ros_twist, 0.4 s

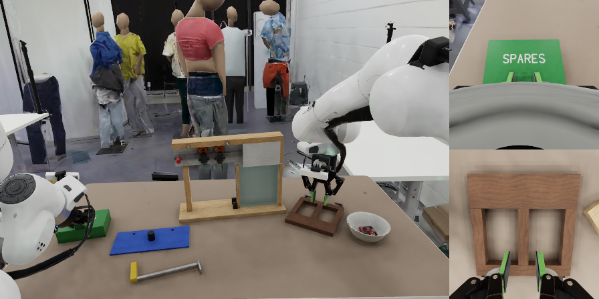R 580 -329 47, -10 6 -99, 55 83 0, 38. L 481 437 63, 68 12 -72, 17 -99 0, 34. Camera -268 -27 581, 93 1 -37, -1 -100 -4

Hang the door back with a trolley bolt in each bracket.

right_twist: {linear: {x: -0.004, y: 0.003, z: -0.034}, angular: {x: 0.00, y: 0.00, z: 0.00}}
right_gripper: {position: 0.038}
left_twist: {linear: {x: -0.001, y: 0.001, z: 0.034}, angular: {x: 0.00, y: 0.00, z: 0.00}}
left_gripper: {position: 0.041}
